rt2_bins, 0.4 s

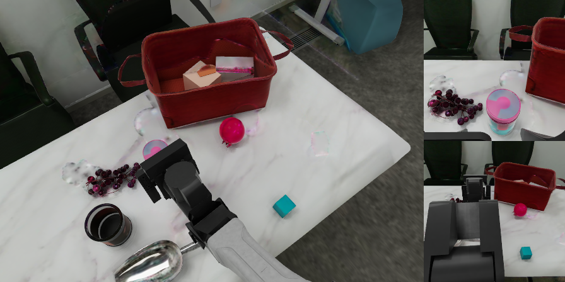R 417 -125 130, 89 -27 -38, -29 -96 -1, 74. Camera 170 19 771, 27 -39 -88, -82 -57 0

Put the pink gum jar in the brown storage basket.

0 128 124 126 127 125 126 0
